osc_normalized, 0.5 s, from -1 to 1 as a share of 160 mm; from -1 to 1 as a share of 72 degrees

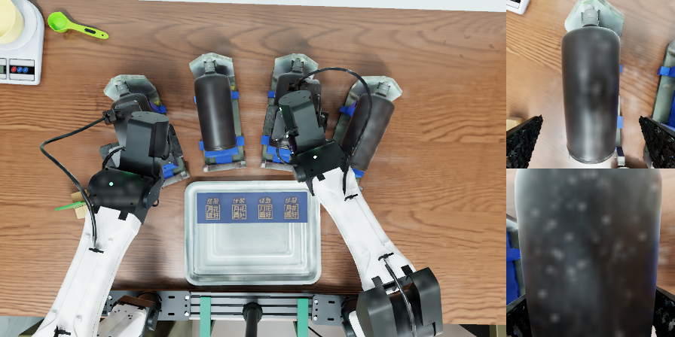R 465 -76 94, 54 10 -83, -6 -99 -15, 81. L 384 241 157, 43 34 -84, 38 -91 -18, 89. Camera 301 6 851, 4 0 -100, 3 -100 0

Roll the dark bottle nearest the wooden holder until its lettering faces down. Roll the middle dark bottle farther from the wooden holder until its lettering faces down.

[0.003, -0.052, -0.045, 0.310, -0.020, 0.041, -0.68, 0.000, 0.002, 0.004, 0.003, 0.001, -0.004, -1.00]
